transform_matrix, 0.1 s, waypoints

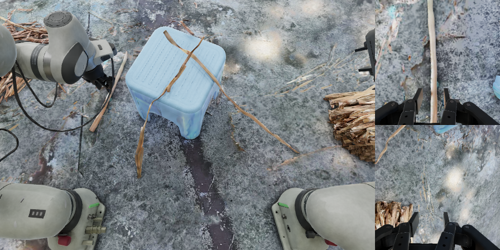R 341 -424 406, 49 2 -87, 83 30 47, 45. L 447 329 78, 0 0 -100, -30 -95 0, 38. Camera 3 0 877, 34 0 -94, 0 -100 0
right matrix: -0.276 0.827 0.490 0.341 0.952 0.304 0.022 -0.424 -0.131 0.473 -0.871 0.406; gripper: 0.045
left matrix: 0.953 -0.302 0.001 0.447 -0.302 -0.953 -0.002 0.329 0.002 0.002 -1.000 0.078; gripper: 0.038

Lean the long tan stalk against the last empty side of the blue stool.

right matrix: -0.286 0.824 0.488 0.343 0.948 0.317 0.021 -0.435 -0.137 0.469 -0.872 0.406
left matrix: 0.953 -0.302 0.000 0.447 -0.302 -0.953 -0.002 0.329 0.001 0.002 -1.000 0.079; gripper: 0.039
